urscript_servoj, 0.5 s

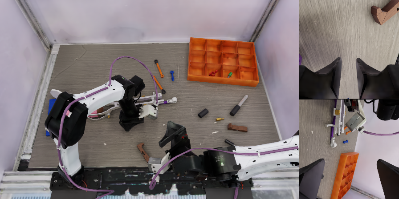R joints 95 51 38 -27 49 -51, 124 -76 205, 70 57 -43, 39 19 90, 89. L joints -38 109 78 -64 21 54, 215 92 57, -30 -23 -93, -96 6 29, 25. Camera -162 -9 962, 49 1 -87, -1 -100 -2
servoj([1.6652, 0.8977, 0.6562, -0.4772, 0.8618, -0.8904]) # right
rq_move(2) # right
servoj([-0.6715, 1.8983, 1.3529, -1.1234, 0.3629, 0.9464]) # left
rq_move(184) # left

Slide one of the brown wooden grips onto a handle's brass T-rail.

rq_move(0) # right
servoj([-0.7289, 1.8372, 1.2695, -1.1314, 0.5239, 1.4067]) # left
rq_move(183) # left
